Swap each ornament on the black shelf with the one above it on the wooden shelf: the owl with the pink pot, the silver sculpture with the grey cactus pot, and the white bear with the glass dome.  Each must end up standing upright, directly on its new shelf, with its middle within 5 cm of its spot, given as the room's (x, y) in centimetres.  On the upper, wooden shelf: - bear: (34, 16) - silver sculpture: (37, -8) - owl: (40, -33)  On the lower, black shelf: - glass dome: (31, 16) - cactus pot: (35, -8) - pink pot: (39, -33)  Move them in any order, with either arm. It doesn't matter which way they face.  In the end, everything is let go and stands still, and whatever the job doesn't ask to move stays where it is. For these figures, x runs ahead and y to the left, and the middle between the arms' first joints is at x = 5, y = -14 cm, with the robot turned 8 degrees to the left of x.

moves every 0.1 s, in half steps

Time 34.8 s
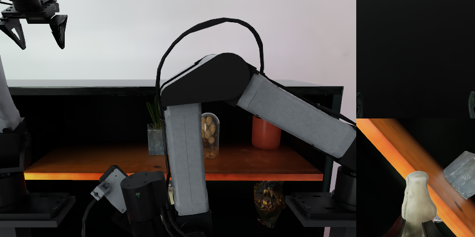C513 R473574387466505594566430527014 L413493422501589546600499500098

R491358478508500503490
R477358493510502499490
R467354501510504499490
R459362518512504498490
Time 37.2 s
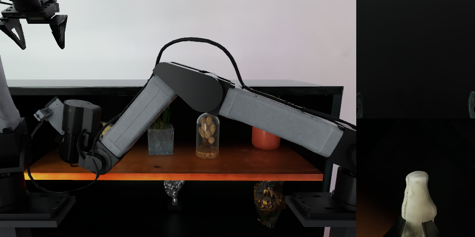C513 R434543423477492597572432511014 L413493422501589546600499500098

R456492538
R460498539501494494490
R464504539501494494490
R465500529501494496490
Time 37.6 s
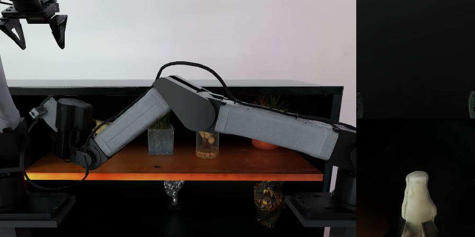C513 R427543431476491597573432511014 L413493422501589546600499500098

R474514522499494492490
R484520514498496488490
R484520510499496490490
R487516508499496492490
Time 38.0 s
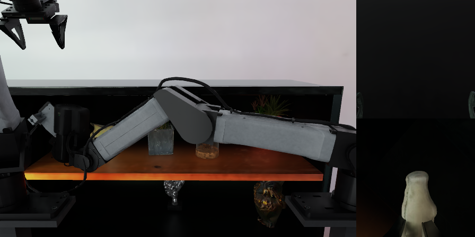C513 R424548433475493597569429513014 L413493422501589546600499500098

R493510507501496494490
R497504506501498494490
R499508506501498494490
R501512504499500492490
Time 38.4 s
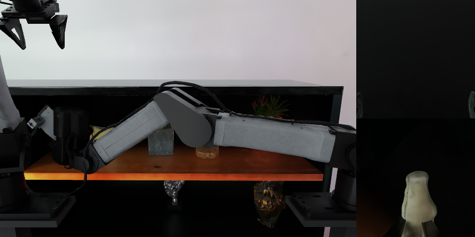C513 R424549433474494596567427514014 L413493422501589546600499500098

R501518504499500492490
R503518505499500492490
R503516505499500494490
R503514505499500494490
R503516505499500494490
R503516505499500494490
R503514505499500494490
R503514505499500494490
R503514505499500494490
R503514505499500494490
R503514505499500494490
R503514505499500494490
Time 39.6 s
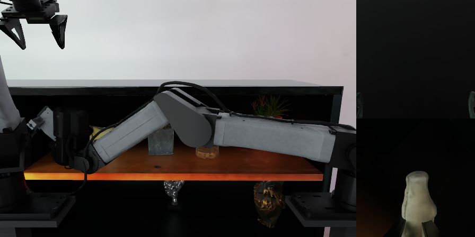C513 R423550433473495596566426514014 L413493422501589546600499500098

R503514505
R503514505
R503514505
R503514505
